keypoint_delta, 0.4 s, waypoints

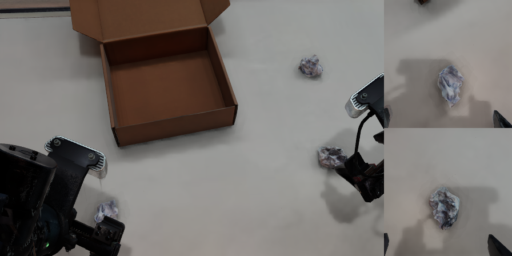R 248 523 280, -32 86 40, 80 1 60, 86. L -147 524 188, 21 86 47, 92 0 -40, 86. Camera 600, 0 85 53, 100 0 0

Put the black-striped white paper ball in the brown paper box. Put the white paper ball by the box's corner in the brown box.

R490557521517501514485500488 L516557514480500510516500494
